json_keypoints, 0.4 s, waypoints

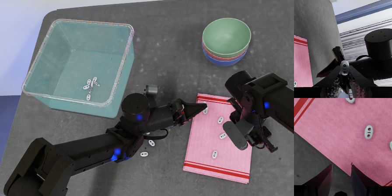R 305 -148 56, -1 -1 -100, 85 53 -1, 25. L 339 -24 156, 33 -93 -13, -23 -21 95, 11. Camera 2 -7 844, 47 17 -87, 7 -99 -15
{"right": {"points": [306.2, -147.0, 175.8, 285.6, -159.8, 56.2, 323.8, -135.9, 55.5]}, "left": {"points": [298.8, 88.4, 171.5, 335.3, -27.0, 171.2, 342.3, -20.5, 141.8]}}

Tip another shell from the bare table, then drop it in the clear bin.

{"right": {"points": [317.1, -93.5, 169.2, 296.4, -106.3, 49.4, 335.5, -81.7, 49.0]}, "left": {"points": [329.4, 160.9, 238.7, 377.6, 61.0, 191.6, 381.5, 72.4, 175.7]}}
